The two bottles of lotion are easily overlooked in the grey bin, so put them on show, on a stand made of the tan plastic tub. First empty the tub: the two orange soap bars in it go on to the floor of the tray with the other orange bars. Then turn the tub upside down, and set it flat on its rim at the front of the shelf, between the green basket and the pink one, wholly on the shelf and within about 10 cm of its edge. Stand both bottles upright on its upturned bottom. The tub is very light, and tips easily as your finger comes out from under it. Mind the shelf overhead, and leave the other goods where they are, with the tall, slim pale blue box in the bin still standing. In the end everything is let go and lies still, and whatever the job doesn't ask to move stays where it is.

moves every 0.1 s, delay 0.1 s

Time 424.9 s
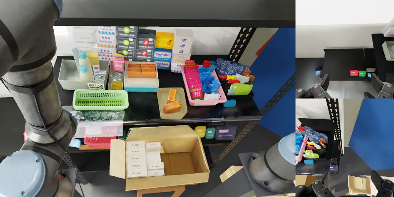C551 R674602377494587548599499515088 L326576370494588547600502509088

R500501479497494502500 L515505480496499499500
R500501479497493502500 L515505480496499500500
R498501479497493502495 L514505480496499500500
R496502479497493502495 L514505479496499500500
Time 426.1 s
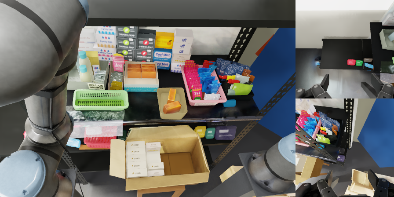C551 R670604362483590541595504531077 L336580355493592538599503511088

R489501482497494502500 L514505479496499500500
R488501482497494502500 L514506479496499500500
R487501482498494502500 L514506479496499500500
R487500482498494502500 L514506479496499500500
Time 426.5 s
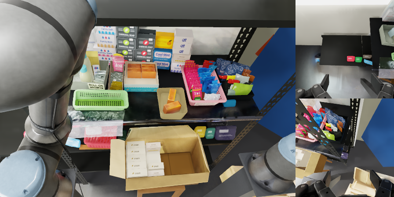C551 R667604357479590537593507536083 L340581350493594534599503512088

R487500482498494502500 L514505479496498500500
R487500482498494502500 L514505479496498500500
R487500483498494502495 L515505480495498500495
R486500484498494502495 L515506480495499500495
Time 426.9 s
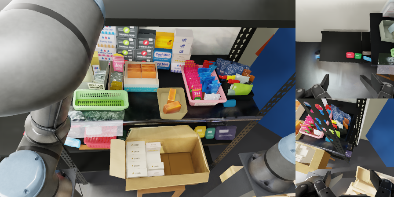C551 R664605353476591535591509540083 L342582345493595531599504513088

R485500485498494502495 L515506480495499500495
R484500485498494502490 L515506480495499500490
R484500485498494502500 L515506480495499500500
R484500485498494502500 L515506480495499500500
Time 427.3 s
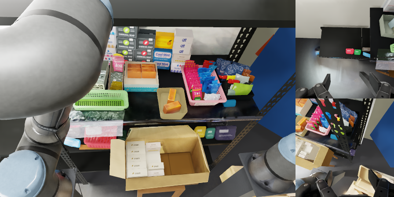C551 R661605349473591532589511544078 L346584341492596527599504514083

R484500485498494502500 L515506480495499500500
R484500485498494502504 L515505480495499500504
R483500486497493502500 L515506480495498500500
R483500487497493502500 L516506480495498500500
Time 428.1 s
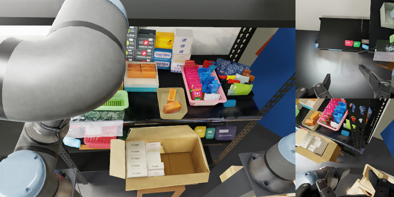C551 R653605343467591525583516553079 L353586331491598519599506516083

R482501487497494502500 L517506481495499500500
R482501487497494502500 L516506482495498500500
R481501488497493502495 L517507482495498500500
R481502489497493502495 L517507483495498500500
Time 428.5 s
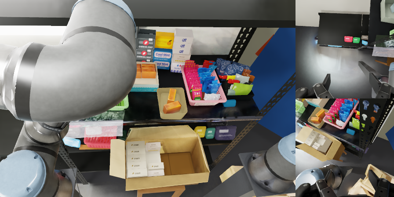C551 R648606340464591521580519556079 L357588327491598515598506517083

R481502490497493502495 L518507483494498500500
R480502490497493502490 L518507484494498500500
R480502490497494502500 L519507484494499500500
R480502490497494502500 L519507484494498500500
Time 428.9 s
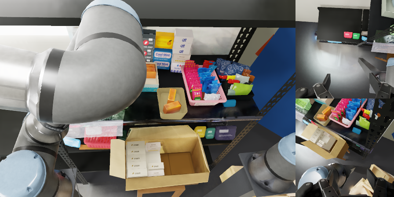C551 R644606337461591516577522561073 L361589323491599510598507518083

R480502490497494502500 L519507484494498499500
R480502490497493501504 L519507484494498499500
R480503491497493501500 L519507485495498499495
R480504493496493501500 L520507485495498499495
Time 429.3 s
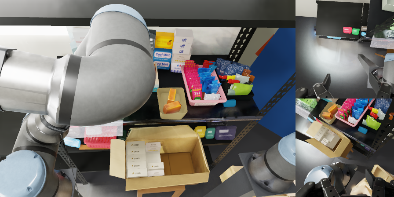C551 R639607335459591512573524564068 L366591319491599505598508519083

R480504494496493501500 L520507486495498500495
R480505494496494501496 L521508487494499500490
R480505494496494501500 L521508487494499500500
R479505494496494501500 L521508488494498499500
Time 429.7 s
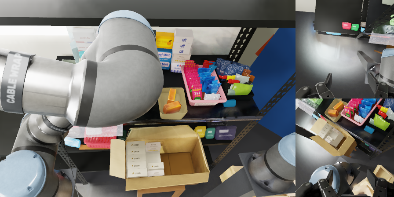C551 R634608334458591507569527567075 L370593315491600500598508520078

R479505494496493500500 L521508488494498499500
R480504495496494500500 L520507489495498499504
R481505497496494500500 L521508490495498499500
R481506498496495500500 L521508491495498499500
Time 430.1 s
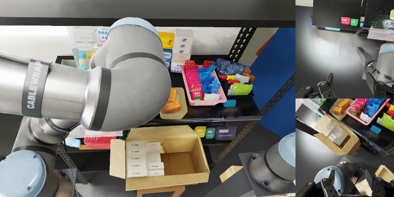C551 R629609332458591501565530570068 L376595312492600495597509521075

R481507499496495499500 L522509492495498499500
R481507500497495499500 L522509493495498499500
R480508501497495499500 L523509494495498500500
R480508501497495499500 L523509494495498500500
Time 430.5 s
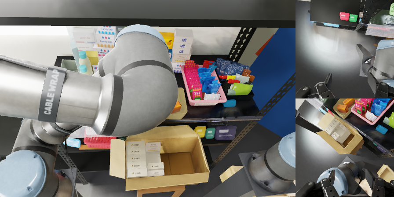C551 R625611332458591497563531572068 L380596311493599491597509523078

R482507501497496499500 L521508494495498500500
R482508503497497498495 L521509496495499500500
R483508504497498498495 L522509497495499500500
R482508505497498498495 L522510498496499500500
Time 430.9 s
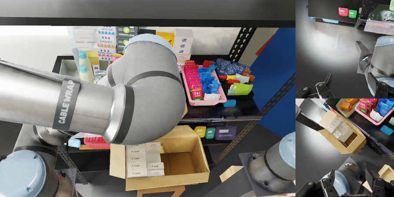C551 R620612333459591493561533573068 L385599309493599487597510523078

R482508506498499498490 L523510498496499500500
R482509506498499498500 L523510498496498500500
R482509506498499498500 L523510499496498500500
R482509507498499498500 L523511499496498500500
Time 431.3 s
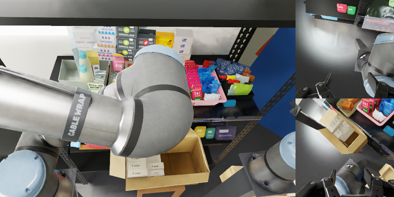C551 R616614334461592491560533573060 L391601309493598484596511524077

R484508506498499498504 L521510499496499500500
R484508507499500498500 L520510500497499501493
R484508507499501497500 L520511501497499502493
R484508508500502497500 L520511502498499502493
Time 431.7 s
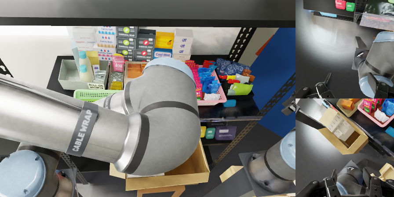C551 R611617336463592489561533572063 L396604309493598481596512525074

R483508509500503497500 L521512503498499503490
R483508509500503497500 L521513503498499503500
R483509510500503498500 L521513503498499503500
R483509510500503498500 L521513503498499503500
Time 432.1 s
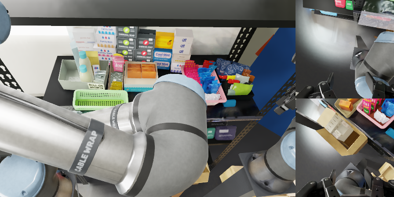C551 R608618338465593490563532571064 L401606309491597479596515526068

R483509510500503498500 L521513503498499503500
R483509510500504498494 L519513506500499503500
R482509510501504497494 L518514508501499504500
R482509510501505497494 L516515510502499504500
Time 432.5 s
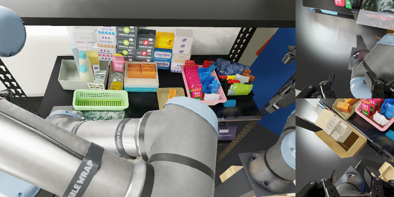C551 R604621341466594491565531569064 L405609311489597478595517526067

R482508510501505498490 L515515512503500505500
R482508511501505498500 L515515513504500505500
R483508511501505498500 L515515513504500505500
R483508511501505498500 L515515513504500505500
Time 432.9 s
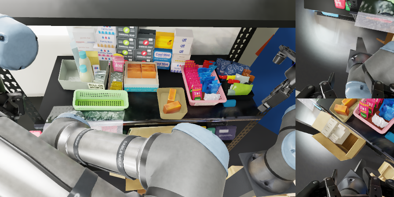C551 R599623343468594493569528566055 L410613314484597481594521527067

R483508510501505498500 L514515513504500505500
R483508510502505498500 L513514515505500504500
R483508510502505498500 L511513517506500504500
R482508510502506498500 L509513518507500503500
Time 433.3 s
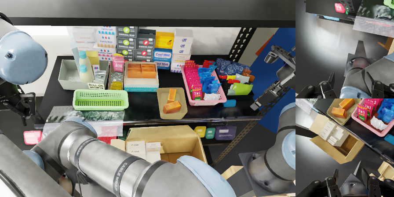C551 R596624346469595495572527564054 L412616317481597484593523528067

R482508511502506498500 L509512520507500503500
R482508511502506499500 L508512521507500503500
R482508511502506499500 L508512521508500503500
R482508511502507499500 L508513521508500503500
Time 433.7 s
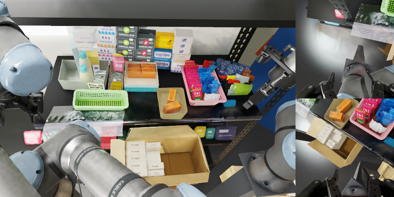C551 R592626348470595499575525561054 L414619321479597490593524529067

R483507510502507499500 L508513521508501502500
R482507510502507499500 L508512522508501502493
R482507510502507499500 L508511522508501502493
R482507510503507499500 L507510523508501501493
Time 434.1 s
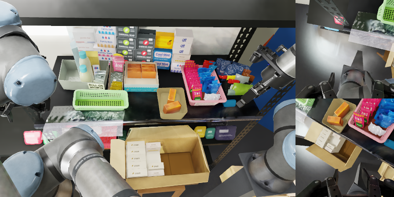C551 R587628351471596502579523557054 L416622326477597497592523530067

R482507510503507499500 L507509523508501501490
R482507510503507499500 L507509523508501501500
R482507510503507499500 L507509523508501501500
R482507511502508499500 L507509523508501501500
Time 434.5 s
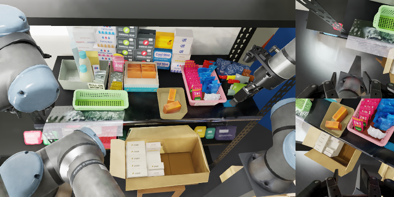C551 R583630354472596506583521552054 L418624333475597504592522531058

R482507511502508499500 L507509523508501501500
R482507510502508499500 L507508524508501501500
R482507510503508499500 L507507524508501500500
R482507510503508499500 L507507524508501500500
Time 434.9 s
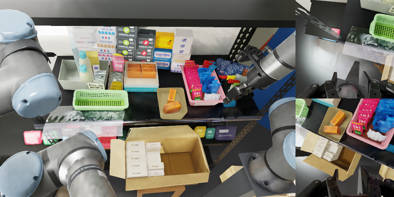C551 R578631356473596510586519547054 L420626338475596511593521532057

R482507510503508499500 L507507524508501500500
R482507510503508499500 L508507524508501500500
R482507510503508499500 L508506524508501500500
R482507510503508499500 L508506524508501501500
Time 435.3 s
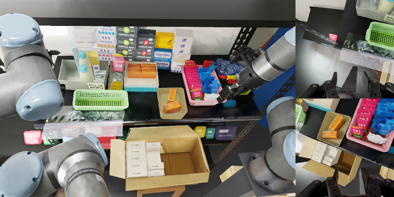C551 R575633358475596514589518542054 L421627343475595517593519532057

R483507510503508499500 L507506523507501501500
R483507510503508499494 L507506523507501501500
R483508510503508499494 L507506523507501501500
R482508509503508499494 L507505523508501500500
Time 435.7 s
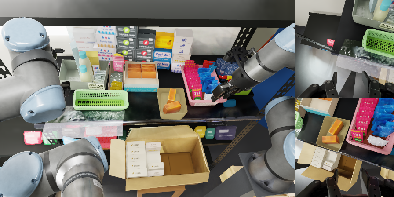C551 R571634361476596518592516536054 L423629349474594523593517533057

R482508509503508499490 L507505524508501500500
R482508509503508499500 L507505524508501500500
R482508510503508498500 L507505524508501501500
R482508510503509498500 L507505524508501501500
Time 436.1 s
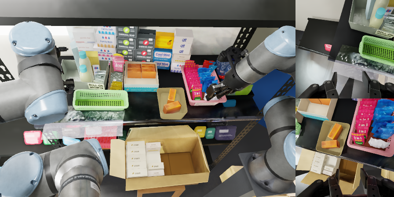C551 R566636363479595521594514531045 L425630354474592530593515533057

R484507509503508499500 L506505521507501501500
R484506509503508499500 L506504521507501501500
R484506509503508499500 L506504521507501501500
R484507509503508499500 L506504522507501501500
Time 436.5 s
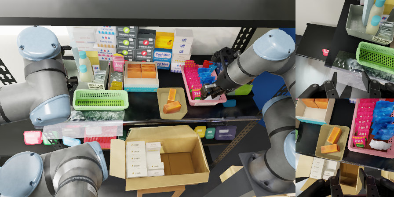C551 R563638365482595525596512524044 L426631360474590535593514533057

R483508509504508498500 L506504523508501501500
R483508509504508498500 L506505524508501501500
R482508510504508498500 L506505524508501501500
R482508510504508498500 L507505524508501501500
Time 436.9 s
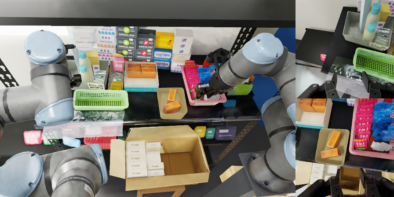C551 R559641368486594530598510517044 L428632366473587542593512533057

R485507508503507499500 L506504520507501501500
R485507508503507499500 L506504520507501502494
R485507509503507499500 L506504521508501502494
R484508509503507498500 L506504522509500502494
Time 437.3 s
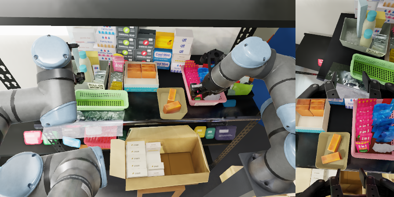C551 R556642370488594532599508512044 L429633371473584547594512533057

R484509510503508498500 L506504523509500502490
R483509510504508498500 L506504523509500501500
R483509510504508498500 L506504524509500501500
R484508509504507498500 L506503522509500501500
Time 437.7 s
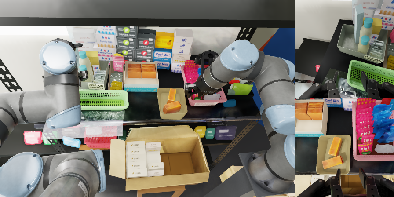C551 R551645372493593536600506505044 L431633377472579554593510534048

R484509510504507498500 L506503522509501502500
R484509510503507498500 L506504522510501502500
R484510510503507498500 L506504523510501502500
R484510510504508498500 L507504523510500501500
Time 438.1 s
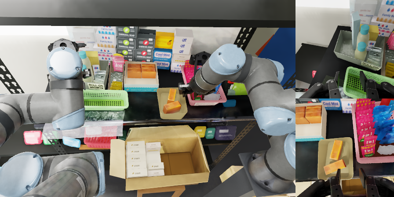C551 R548647374496592539600504500044 L432634382471575560594509534047

R484510511504508498500 L507504524511500501500
R486509510504507498500 L506504521509500501500
R485509509504507499500 L506504520510500501500
R485509509503506499500 L505504519510501501500
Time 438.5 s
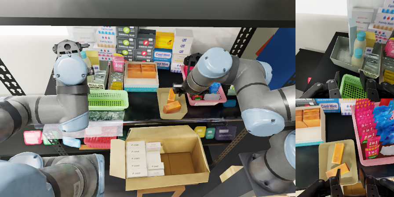C551 R545650377500591542600502494044 L434635387471569566594507535047

R485509509503506499500 L505504518510501501500
R486509509503506499500 L505504517509501501500
R487509509503506499500 L504504516508501501500
R488508509503505499500 L504503515508501501500
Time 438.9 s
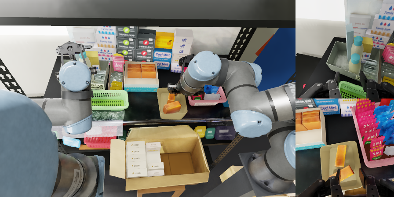C551 R542652379503590544599501489044 L435636392471563571594505534047

R490507507503505499500 L503503512507500501500
R491506507502504499495 L503503511506500500500
R492505506502504499495 L502503509505500500500
R492505506502503499495 L502503508505501500500
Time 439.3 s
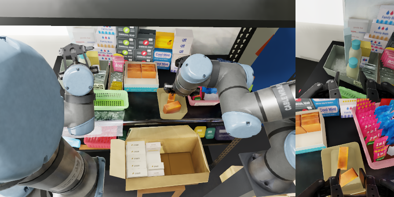C551 R539654380506589545599501486044 L436636395471559575594503534047

R493505505502503499490 L502503507505501500500
R494504505502503499500 L502502506504501500500
R494504505502503500500 L502502506504501501500
R494503504 L501502505503501501500
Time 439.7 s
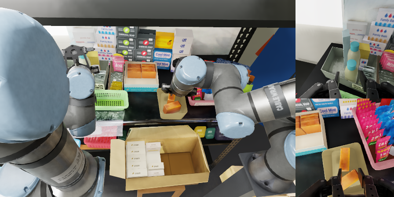C551 R538655382508588547599500483036 L436637396471556577594502534047

R495503504501502500504 L501502505503501501500
R495503503501502500505 L501502504
R496502503501502500505 L501502504502500500500
R496502503501502500505 L501502503502500500500
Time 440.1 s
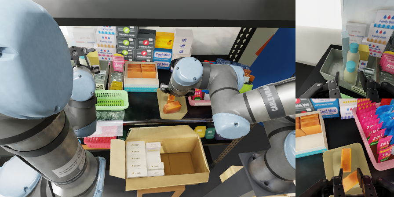C551 R537656382509588547598500482037 L436637398471554579594502533047

R496502503 L501501503
R496502503 L501501503502500500500
R496502503501501500500 L501501503502500500500
R496502503 L501501504503501500500
